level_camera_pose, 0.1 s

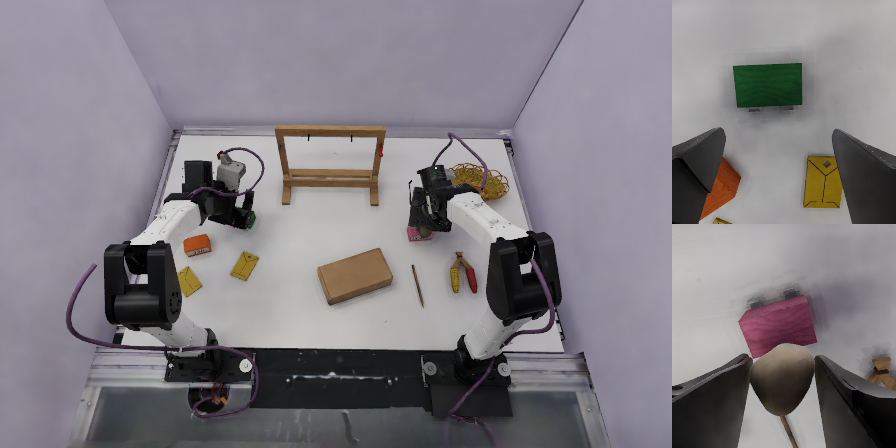R 252 893 510, 10 90 43, 98 -2 -20, 50. L -273 885 532, 22 81 55, 94 -3 -34, 91. Camera 974, 1 87 50, 100 -1 0
R563723377510590543598498480050 L432721383522581555594497466091

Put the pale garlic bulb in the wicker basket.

R567720384507590544599500485030 L431724383520582554594499467091
